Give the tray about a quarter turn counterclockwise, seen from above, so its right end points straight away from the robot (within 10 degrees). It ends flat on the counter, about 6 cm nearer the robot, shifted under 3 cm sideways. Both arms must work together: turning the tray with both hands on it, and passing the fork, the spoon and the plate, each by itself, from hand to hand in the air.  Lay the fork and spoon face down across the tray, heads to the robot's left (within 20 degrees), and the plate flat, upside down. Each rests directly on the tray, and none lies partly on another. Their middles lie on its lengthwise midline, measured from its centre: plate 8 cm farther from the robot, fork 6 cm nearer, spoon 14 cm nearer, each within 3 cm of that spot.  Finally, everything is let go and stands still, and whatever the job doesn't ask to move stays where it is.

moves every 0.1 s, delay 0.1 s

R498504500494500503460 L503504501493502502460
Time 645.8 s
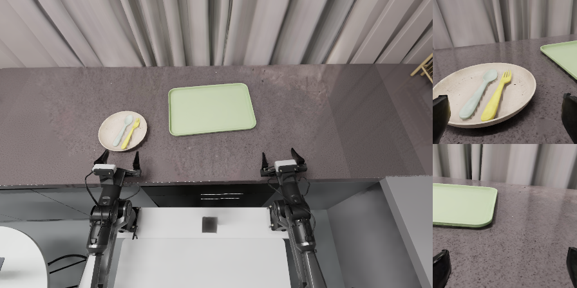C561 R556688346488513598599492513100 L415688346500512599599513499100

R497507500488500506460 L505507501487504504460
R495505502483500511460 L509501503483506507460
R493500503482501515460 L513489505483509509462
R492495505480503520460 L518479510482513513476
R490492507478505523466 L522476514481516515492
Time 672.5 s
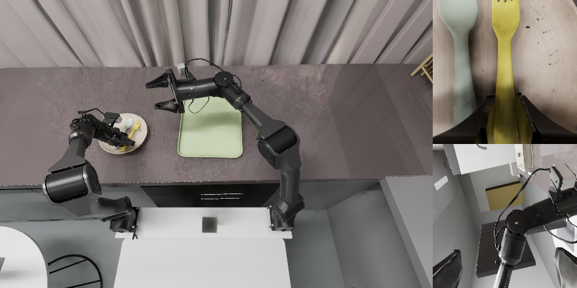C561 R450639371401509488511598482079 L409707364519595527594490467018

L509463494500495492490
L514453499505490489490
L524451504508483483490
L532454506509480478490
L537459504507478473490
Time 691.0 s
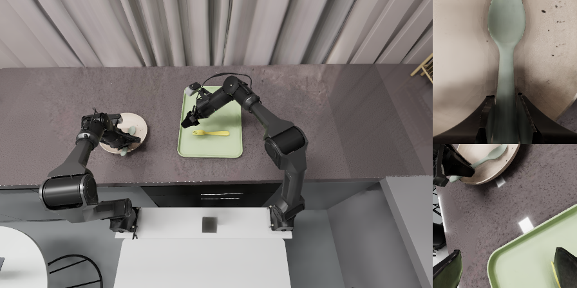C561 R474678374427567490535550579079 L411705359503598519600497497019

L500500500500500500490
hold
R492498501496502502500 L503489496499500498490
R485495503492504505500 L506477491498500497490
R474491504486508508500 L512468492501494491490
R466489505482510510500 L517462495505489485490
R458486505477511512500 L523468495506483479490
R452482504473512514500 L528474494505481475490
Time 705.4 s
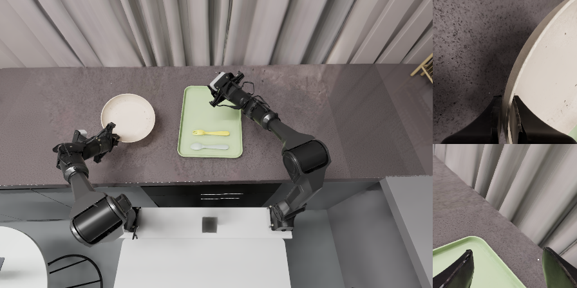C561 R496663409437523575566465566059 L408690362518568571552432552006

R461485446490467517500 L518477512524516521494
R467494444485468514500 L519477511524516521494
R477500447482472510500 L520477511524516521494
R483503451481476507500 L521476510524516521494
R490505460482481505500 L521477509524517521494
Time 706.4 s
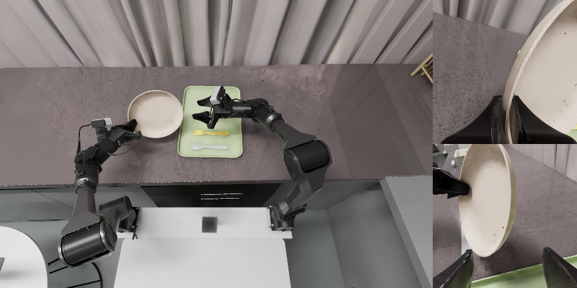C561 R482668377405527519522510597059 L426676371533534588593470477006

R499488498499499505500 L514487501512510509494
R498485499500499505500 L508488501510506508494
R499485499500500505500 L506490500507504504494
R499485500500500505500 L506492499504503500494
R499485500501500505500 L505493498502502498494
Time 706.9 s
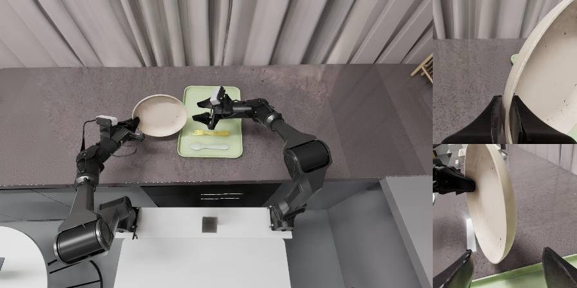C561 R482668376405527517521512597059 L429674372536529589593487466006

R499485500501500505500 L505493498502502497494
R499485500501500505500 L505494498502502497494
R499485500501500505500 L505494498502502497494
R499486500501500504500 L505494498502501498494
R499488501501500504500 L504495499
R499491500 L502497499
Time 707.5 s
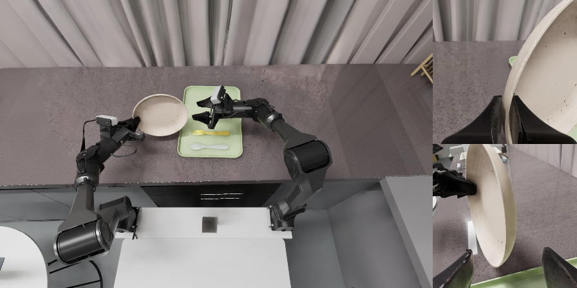C561 R482666376405525517521513597059 L429673372537528589593487465006

R500495500 L501498499
hold
hold
hold
hold
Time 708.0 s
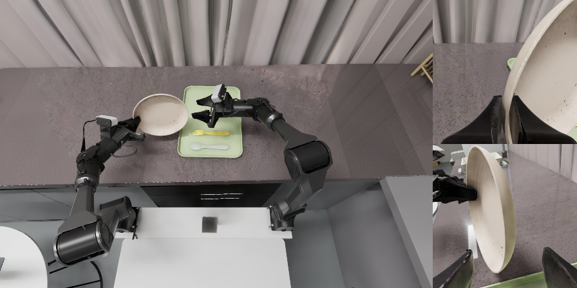C561 R482665376404523517520513597059 L430672372538527589593487465006

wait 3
R492503507500502499500
R485506513500504499500
R477508514500504499500
R472512512499503500500
R469512508
R467510506500501500500
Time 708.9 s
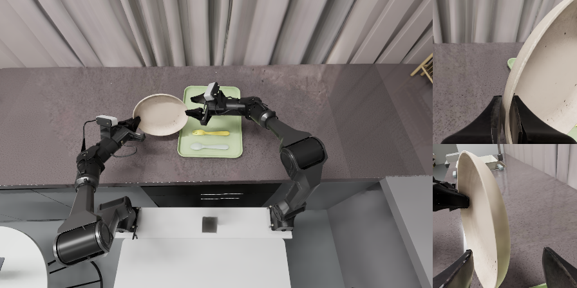C561 R475665380404521520523512597059 L430673372537527589593487465006

R470507504501500499500
R473505502502499499500
R479504501
R483504500501499499500
R489503500501499499460
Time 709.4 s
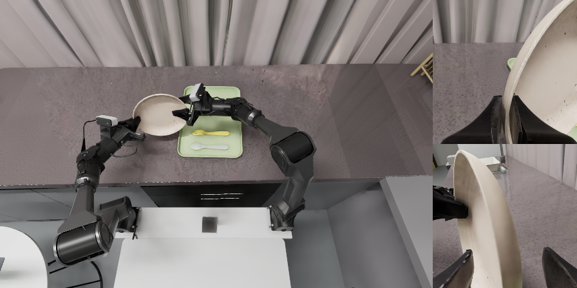C561 R464666380404520519521511597059 L430673372537527589593487465006

R494503500501500499460
R497503500501500499464
R498503500500500499483
R497502497500499499495
R497502497500499499495
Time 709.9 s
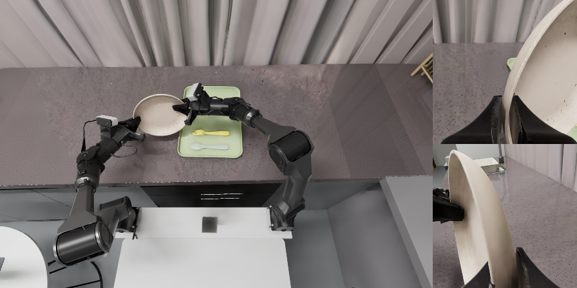C561 R463666381404520520522510597013 L430673372537527589593487465006

R498502497500499499495
R498503497 L504499498500503500534
R498505497 L508499496500505500534
R499505499500500498490 L507498489500506501524
R502504502 L503497483500505503505
R509501506505503495490 L497498480499503502500
R514497509510504492490 L493501480497501500500
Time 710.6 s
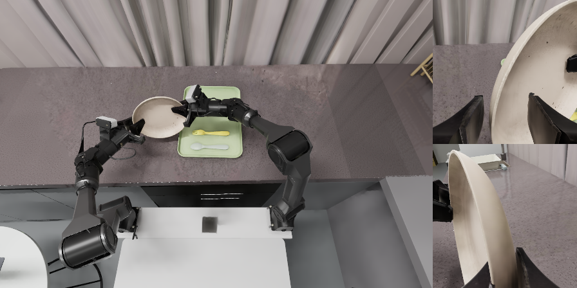C561 R462668380404522518521510597013 L431671369541526587591488461039

R519492514517506489490 L490503483496499499500
R525486519521509487490 L488504487496498498500
R530480525526511486490 L487504492497497499500
R533476529529513485490 L487503495498496499500
R534477529530513484490 L491502498498497498500
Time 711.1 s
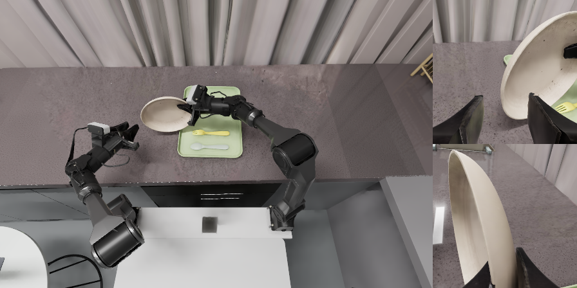C561 R468668385410531531527483595012 L427669362539527588592488463039

R535479529530514484490 L494502500498498498500
R534484527528515484490 L497502501
R534489525527515484490 L497501501
R530495521525513484490 L497500502
R528498519524512483490 L497500502
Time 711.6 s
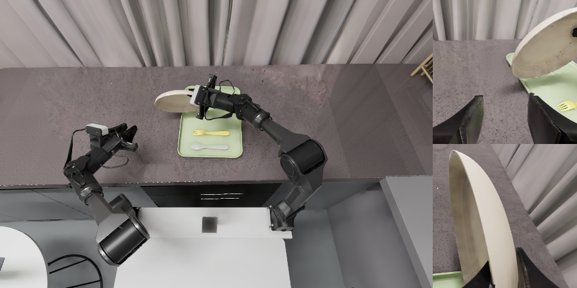C561 R477663394422531554531444577012 L426670361538528588593487464039

R524500515521510484490 L498500502
R520500511518507485490 L498500502500499499500
R518499509516505487490 L498500501
R515497507515503488490 L498500501
R512493506517502490490
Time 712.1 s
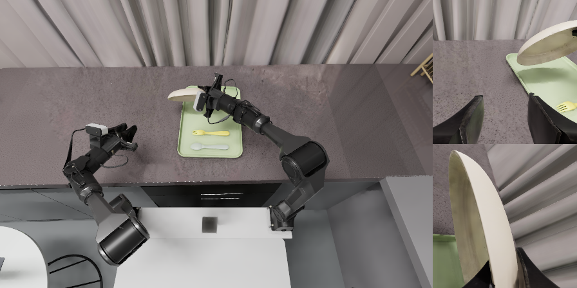C561 R485666401434530569525422557012 L426669361538528588593487465039

R510490506518501491490
R511487508521501491490
R511485510524501492490 L500499501
R514488513528502489490
R518493516530504486490
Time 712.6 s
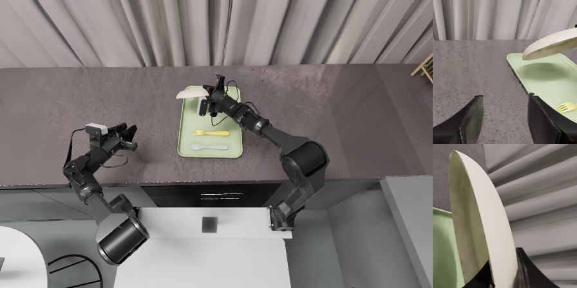C561 R490668404441525577514410541012 L426670362537528589593487465039

R521504516528505484490 L501499500501501500500
R521511514526505483490
R515517508519503488490 L502500499
R509519503513500492490 L502500499
R501512499509498496490 L502500499
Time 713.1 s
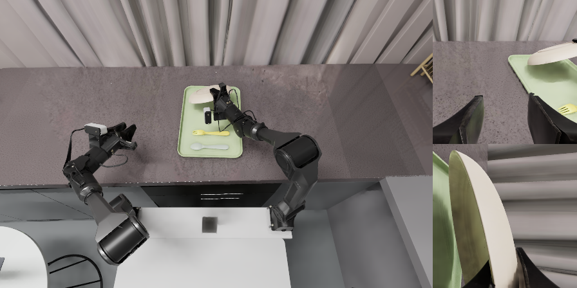C561 R497679409450519584496402520012 L425669362537527589593486466039

R496505498507497498490 L502500499
R496503498505497498490
R496502497505497498490
R497502497504497498490
R497502497504497498490
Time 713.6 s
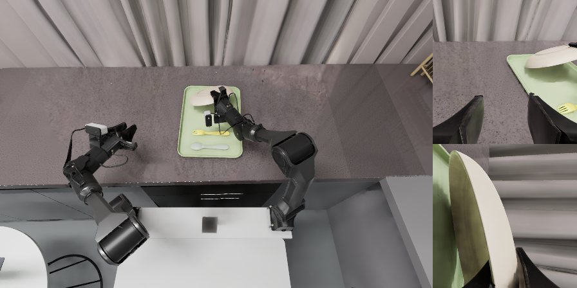C561 R498681409450516585495401516012 L426669362538527589593487465039

R497501497503497498490
R497501497503497498490
R497501497503497498490
R497501498502498498490
hold
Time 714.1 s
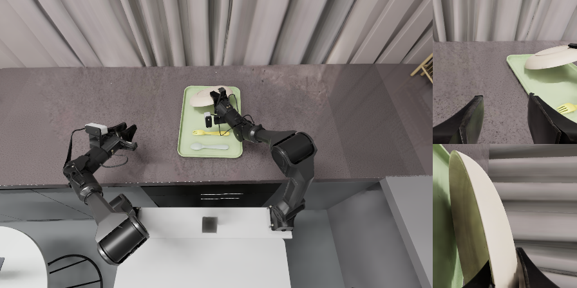C561 R497681408449515585494401514012 L426669362538527589593487465039

hold
hold
R502513496493500496514
R504527492486500492510
R505526492482500489521
R504509493484500491515
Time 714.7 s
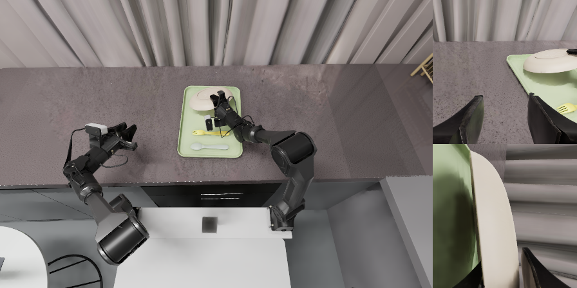C561 R498689406450527582487404524026 L426669362538527589593487465039

R502497496486500492525
R501493498487500492518
R501498499486500492525
R501503499485500492518
R499502501485500493523
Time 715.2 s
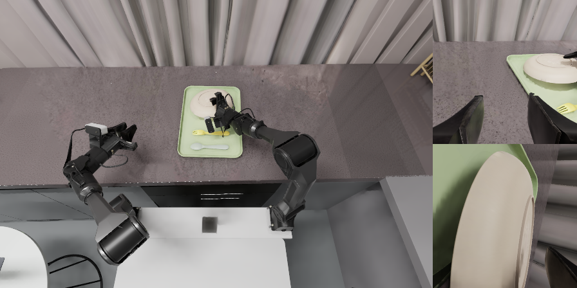C561 R499695404456554572472416546067 L426669362538527589593487465039

R498502503486501493516
R497497506490501495518
R496491508494501498511
R499487502498500500507
R502485495
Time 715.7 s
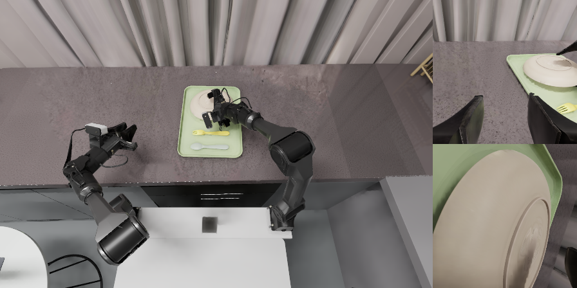C561 R499697405462568562465427558097 L426669362538527589593487465039

R505487491502500502500
R507487489503501503500
R508490487502501502500
R508492487
R508494486501501501500
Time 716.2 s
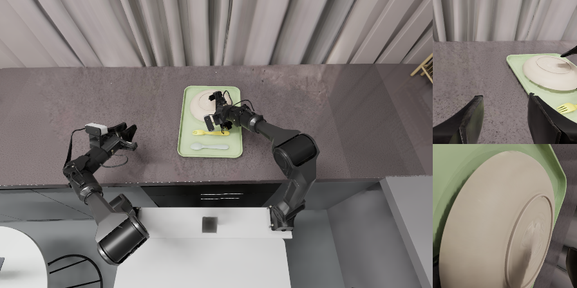C561 R501697401462568562465427559099 L426669362538527589593487465039

R508496486500500501500
R508495486499500501500
R508496484498500499500
R510492483496501499500
R511489481495501499500
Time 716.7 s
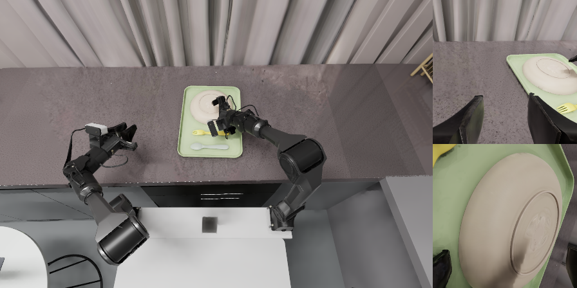C561 R504698395462569561464428559099 L426669362538527589593487465039

R511482480496501499500
R511476480497501499500
R510472482498500500500
R509470484499500501500
R506473489
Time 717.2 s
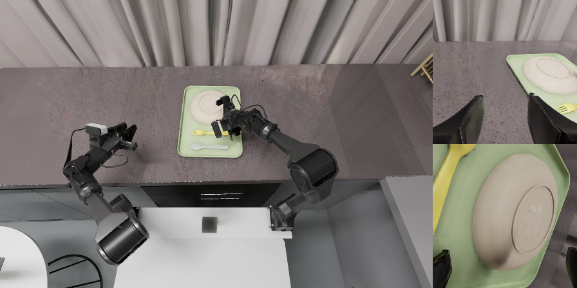C561 R508690389463571560463430561099 L426669362538527589593487465039

R504475493501501502500
R502483496
R501488497
R501491497501500501500
R501490497
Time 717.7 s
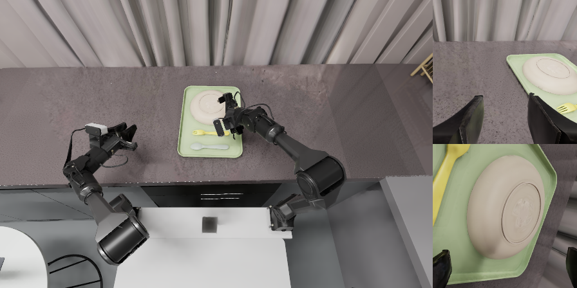C561 R510683387462570561465428560099 L426669362538527589593487465039

R501492497
R500495498
R500497498
R500498498
R500498498
R500498498
R500498499
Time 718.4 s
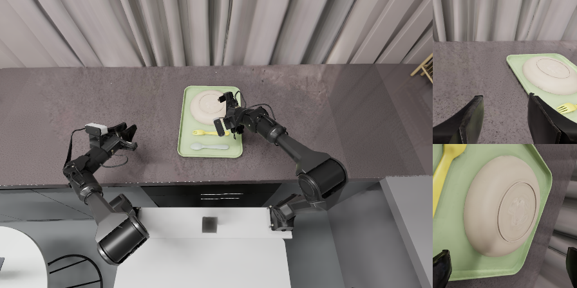C561 R510681386462569562465427559099 L426669362538527589593487465039

R500498499
R500498500
hold
hold
hold
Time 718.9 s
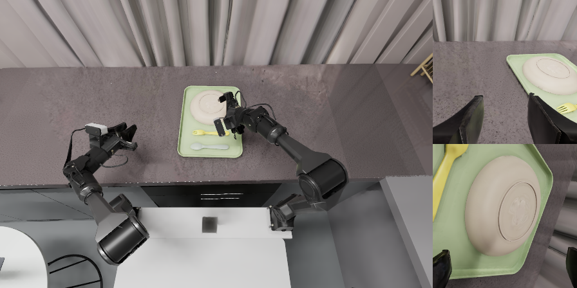C561 R510681386462569562464428559099 L426669362538527589593487465039

hold
hold
hold
hold
hold
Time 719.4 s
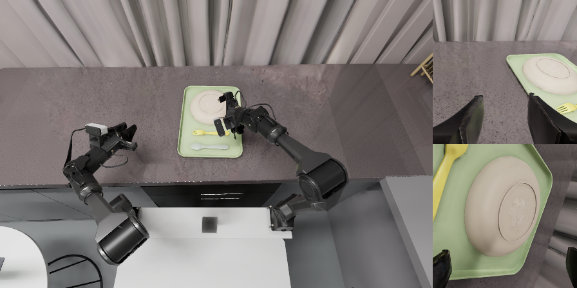C561 R510681386462569562465428559099 L426669362538527589593487465039

hold
hold
hold
hold
hold
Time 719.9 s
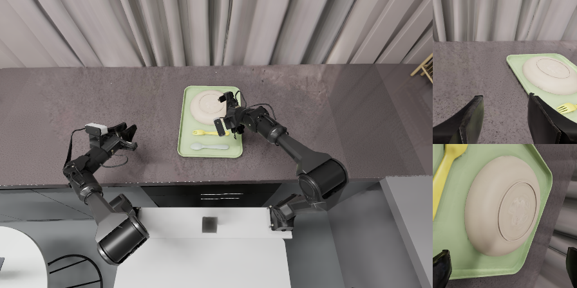C561 R510681386462569562465428559099 L426669362538527589593487465039

hold
hold
hold
hold
hold
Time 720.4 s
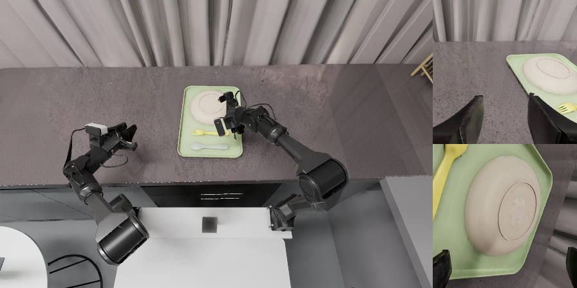C561 R510681386462569562465428559099 L426669362538527589593487465039

done
